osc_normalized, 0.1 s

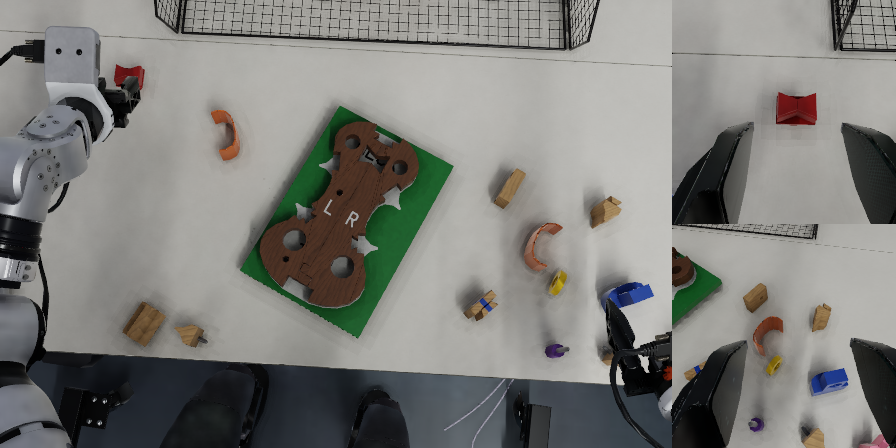R 280 -295 171, 80 31 -51, 36 -93 0, 59. L 420 287 79, 70 11 -71, 17 -99 1, 48. Camera 144 -33 823, 22 5 -97, 21 -98 0

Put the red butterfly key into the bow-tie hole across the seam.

[0.000, 0.000, 0.000, 0.000, 0.000, 0.000, -0.47, 0.021, 0.000, -0.039, 0.000, 0.000, 0.000, -0.17]
